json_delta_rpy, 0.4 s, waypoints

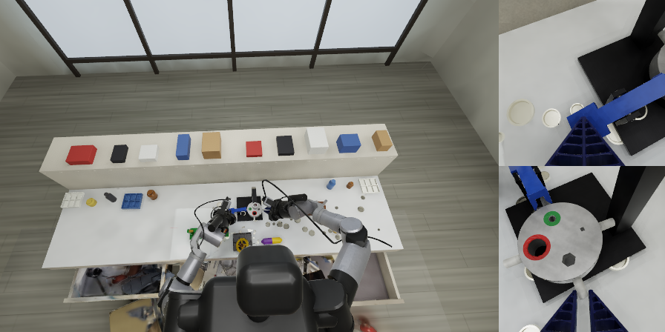R 457 -88 46, 29 60 -75, 90 -44 0, 13. L 463 108 51, 66 -29 -70, -41 -91 0, 0. Camera 31 19 1317, 49 -2 -87, -5 -100 0

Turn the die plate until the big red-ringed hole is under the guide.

{"right": {"position": {"x": 4.3, "y": 0.6, "z": 0.5}, "rotation": {"roll": 0.2, "pitch": -0.2, "yaw": 0.6}}, "left": {"position": {"x": -3.9, "y": 0.9, "z": -5.0}, "rotation": {"roll": 0.4, "pitch": 0.9, "yaw": 0.0}}}
